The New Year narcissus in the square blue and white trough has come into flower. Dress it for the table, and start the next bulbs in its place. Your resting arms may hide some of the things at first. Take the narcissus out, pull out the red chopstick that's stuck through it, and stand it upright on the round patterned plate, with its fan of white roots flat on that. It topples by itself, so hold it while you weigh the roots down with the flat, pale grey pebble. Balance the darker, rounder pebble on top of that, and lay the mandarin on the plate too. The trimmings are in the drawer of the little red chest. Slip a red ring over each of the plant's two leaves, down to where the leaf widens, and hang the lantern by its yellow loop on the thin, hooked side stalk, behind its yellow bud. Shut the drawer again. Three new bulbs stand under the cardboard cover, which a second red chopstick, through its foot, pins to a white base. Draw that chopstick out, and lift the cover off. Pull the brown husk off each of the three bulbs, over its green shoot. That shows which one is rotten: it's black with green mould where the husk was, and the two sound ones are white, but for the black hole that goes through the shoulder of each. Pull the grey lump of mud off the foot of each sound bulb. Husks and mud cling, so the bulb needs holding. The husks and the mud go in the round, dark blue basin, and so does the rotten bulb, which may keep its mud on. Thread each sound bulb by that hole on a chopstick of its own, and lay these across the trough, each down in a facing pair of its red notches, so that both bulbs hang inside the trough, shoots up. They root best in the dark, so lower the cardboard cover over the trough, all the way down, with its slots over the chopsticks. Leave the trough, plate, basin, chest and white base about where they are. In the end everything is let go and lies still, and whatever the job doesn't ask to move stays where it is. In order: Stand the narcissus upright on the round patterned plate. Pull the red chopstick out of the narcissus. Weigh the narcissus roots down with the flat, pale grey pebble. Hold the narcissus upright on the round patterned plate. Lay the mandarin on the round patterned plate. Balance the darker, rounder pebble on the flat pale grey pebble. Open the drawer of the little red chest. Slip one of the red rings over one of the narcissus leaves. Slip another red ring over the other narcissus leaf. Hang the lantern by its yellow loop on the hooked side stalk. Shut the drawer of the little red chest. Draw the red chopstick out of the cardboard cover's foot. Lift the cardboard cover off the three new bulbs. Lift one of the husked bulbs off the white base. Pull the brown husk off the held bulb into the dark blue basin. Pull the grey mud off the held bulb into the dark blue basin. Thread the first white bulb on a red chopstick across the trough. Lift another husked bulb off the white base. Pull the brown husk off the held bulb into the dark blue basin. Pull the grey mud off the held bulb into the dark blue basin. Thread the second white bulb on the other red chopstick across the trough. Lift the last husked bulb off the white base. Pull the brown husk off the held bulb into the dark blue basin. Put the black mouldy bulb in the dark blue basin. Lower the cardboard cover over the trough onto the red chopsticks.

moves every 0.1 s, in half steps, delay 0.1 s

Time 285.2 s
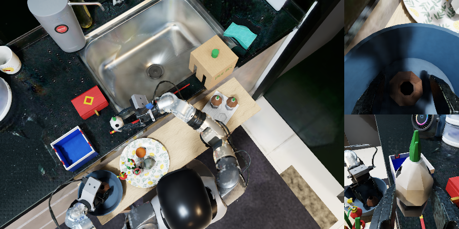C572 R455725315407509464464501593038e536731310 L438783273538569562587497450052e453742211

L501502496
L502502494
L502502494
L502502494
L502502494
L502502494
L502502494
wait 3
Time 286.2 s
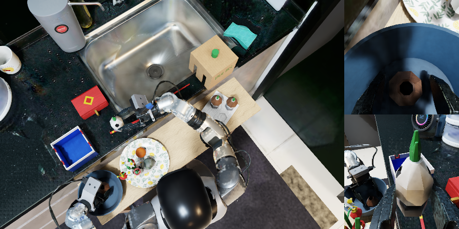C572 R455725315407509464464501593038e536731310 L438783272538569562586497450052e452741211

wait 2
L497452497
L494406492
L497370508513494494500
L502362524523488489500
L506364536532484482500
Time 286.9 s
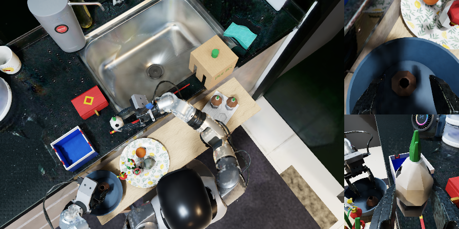C572 R455725315407509464464501593038e536731310 L437763273537564567588498453052e451736209

L509366541535484478500
L514380545538492477500
L519392549540500478500
L528412561540506478500
L536424572540510478500
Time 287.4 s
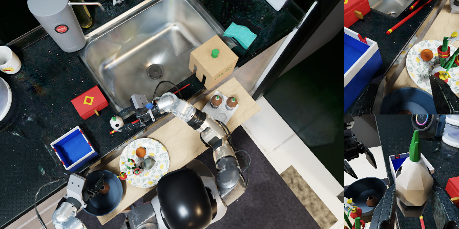C572 R455725315407509464464501593038e536731310 L440740283541539582590499456052e448737213

L539450575533514480500
L538470568524516481500
L530484559517516483500
L523490544511512487500
L517492538508512490500
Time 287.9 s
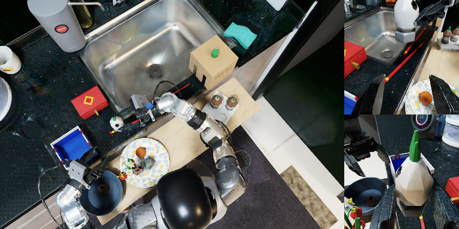C572 R455725315407509464464501593038e536731310 L447731297553516583585499447052e443740223

L514490532506512494500
L510490531506512494500
L510494525506510496500
L508494520506510496500
L507494517503508497500
